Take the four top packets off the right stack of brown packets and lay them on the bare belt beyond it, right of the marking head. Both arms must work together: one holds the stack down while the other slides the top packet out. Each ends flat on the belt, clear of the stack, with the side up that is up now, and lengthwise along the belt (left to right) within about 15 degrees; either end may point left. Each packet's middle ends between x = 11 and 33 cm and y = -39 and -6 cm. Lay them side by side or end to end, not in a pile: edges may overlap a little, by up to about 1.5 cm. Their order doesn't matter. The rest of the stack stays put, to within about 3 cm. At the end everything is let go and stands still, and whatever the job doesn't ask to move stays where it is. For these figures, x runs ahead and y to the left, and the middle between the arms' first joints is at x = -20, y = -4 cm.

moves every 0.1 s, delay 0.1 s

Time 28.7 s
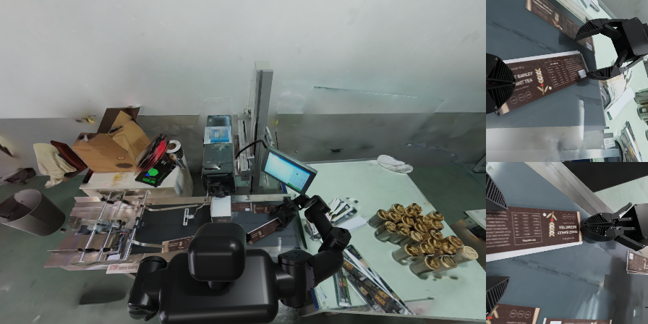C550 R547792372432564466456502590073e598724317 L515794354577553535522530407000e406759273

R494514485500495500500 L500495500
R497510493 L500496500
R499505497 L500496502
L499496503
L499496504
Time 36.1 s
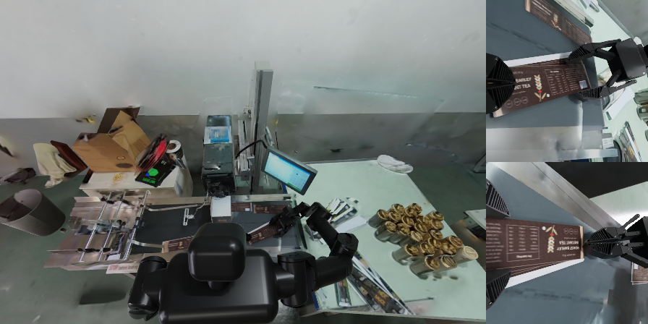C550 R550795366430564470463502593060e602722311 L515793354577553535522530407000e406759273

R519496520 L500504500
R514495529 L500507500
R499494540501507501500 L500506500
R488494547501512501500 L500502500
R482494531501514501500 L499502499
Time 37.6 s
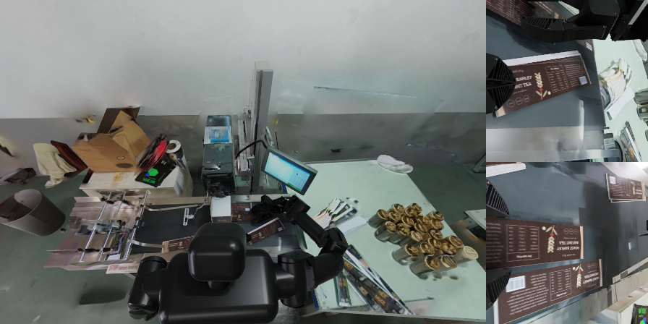C550 R512793388424565496497503600060e596727315 L516794354577553535522530407000e407759273

R459499507
R474503504
R483505502
R494504502
R498500501
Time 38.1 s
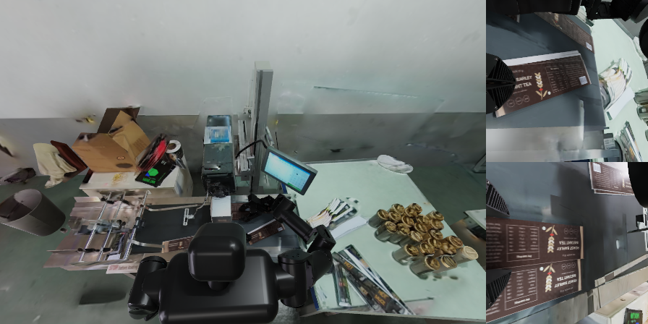C550 R499795390423564496497502600060e588733320 L516794354577553535522530407000e407759273

hold
hold
hold
R500499500500499500514 L500501500500500500490
R500499500500499500508
R502494499500500500505
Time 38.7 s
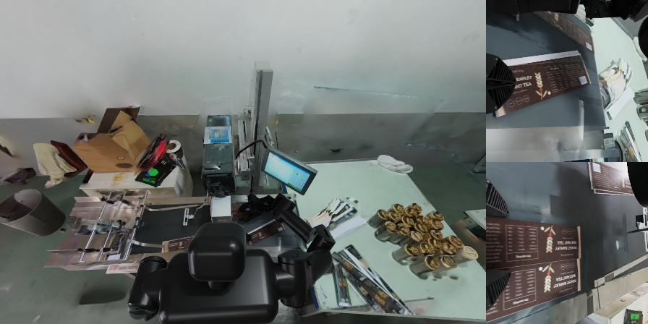C550 R499795390423564496496502600068e589732320 L516794354577553535522530407000e407759273

R503490498
R518489496500498500500
R532492494500496500500
R549496495500494500505
R557498494500491500505
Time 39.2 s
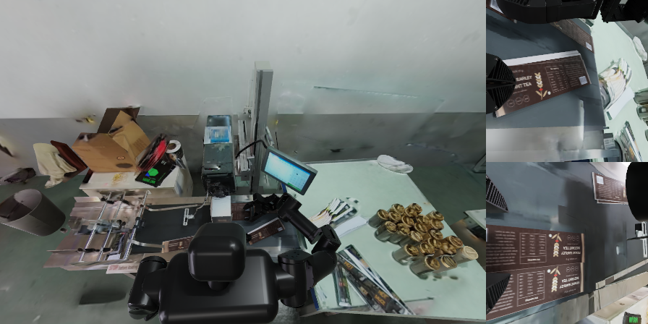C550 R511790387424564491490502599068e593729318 L516794354577553535522530407000e407759273

R562500492500489500506
R561500489500488500500
R550503473500488499500e508499489
R538504458500487500500e512499481
R529508458500489500500
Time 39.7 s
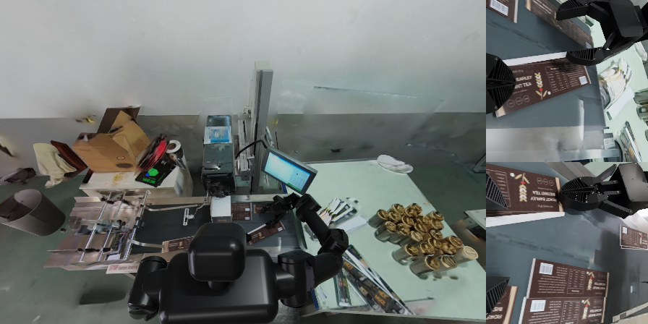C550 R539791374428564473465501594074e598726314 L516794354577553535522530407000e407759273

R526510467500492500500
R519511481500495500500 L499498500
R512512491 L499495500
R505507497 L500496500
R502503498 L501496500
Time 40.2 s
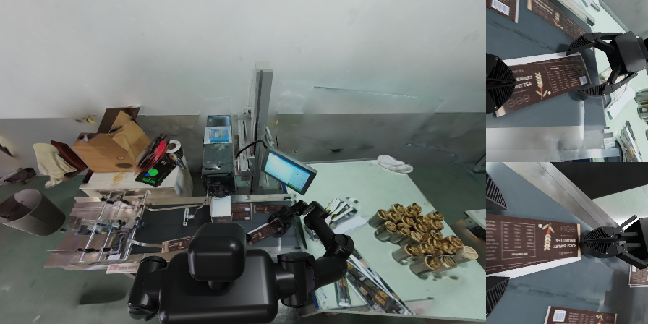C550 R546795367430564469460501592074e601726310 L515794354577553535522529407000e406759273

L501496501
L501496501
L501496501
L501496501
L501497501
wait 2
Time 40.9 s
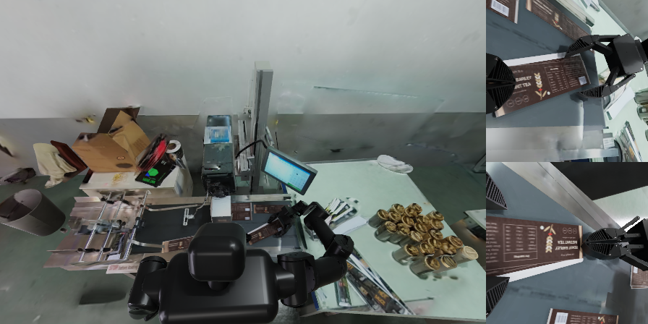C550 R546795367430564468460501591074e600726310 L515793354577553535522530407000e406759273

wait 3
R500500500500500500481
R500500500500500500481
R500500500500500500484
R500501499499500500494
R500501499499500500495
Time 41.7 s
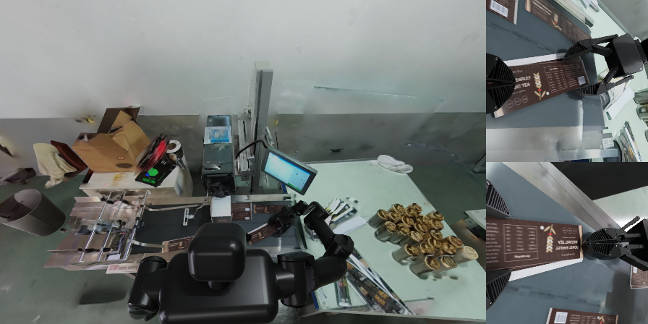C550 R546795367430564468459501591060e600726310 L515793354577553535522530407000e407759273

R500501499500500500495
R500501499500500500495
R501499500500500500506 L501500499500500500506
R502497501 L502499499
R511497505 L502500498
R520497510
R518496522 L500505499
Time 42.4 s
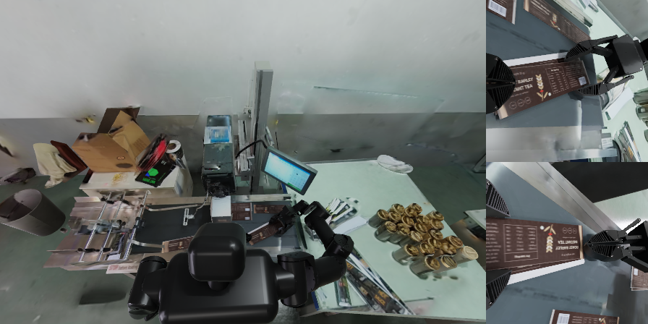C550 R550795368431564467459502591060e599726313 L516792354577553535522530407000e407759273

R513494532 L500509499
R497493541501508501500 L500508499
R485494546501514500500 L500504498
R482495526501516500500 L500502498
R482495508501517500500 L500502498
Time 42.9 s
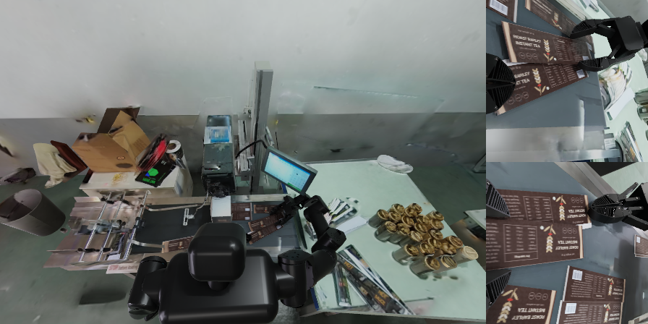C550 R548793386426564480475501597060e595726317 L516794355577553536522530407000e407759273

R485498494500517500500e530484469 L500502498
R482497493500516501500 L500502498
R471499489499512500500 L500502498
R458499488500510500500 L500502499
R445496486500502501500
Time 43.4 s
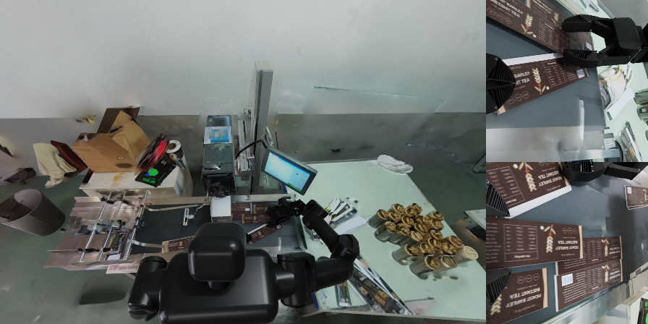C550 R536793383424565503504501600060e604722307 L516794354577553536522530407000e407759273

R440497485500496501500
R436496489501495501500
R437496489500495501500e481524508
R445497491500496501500e480524506
R454498492
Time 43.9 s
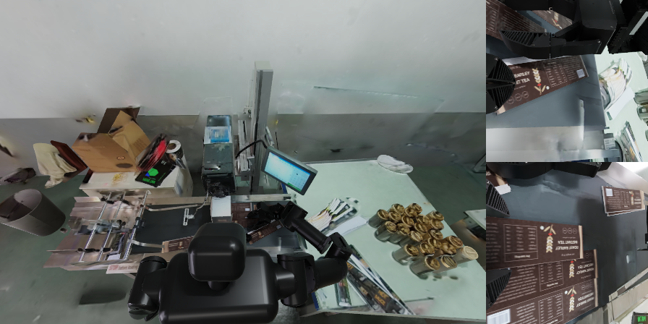C550 R506794376424565497498502600060e599728309 L516794354577553536522530407000e407759273

R471501496
R480504497
R492503500
R498500501
R501499502
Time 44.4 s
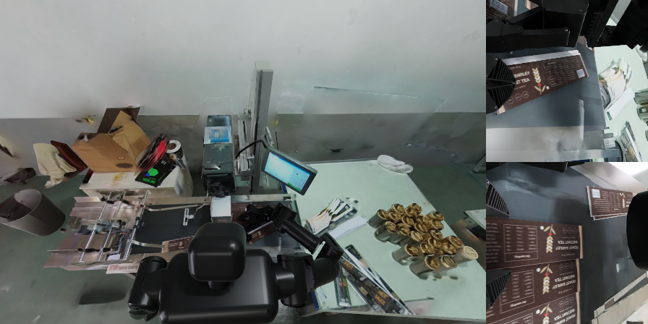C550 R497795374424564497497502600060e595733310 L516794354577553536522530407000e407759273

R501499502
R501498502
R501498502
R500498502
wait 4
R500500500500500501514 L499498499499500500490
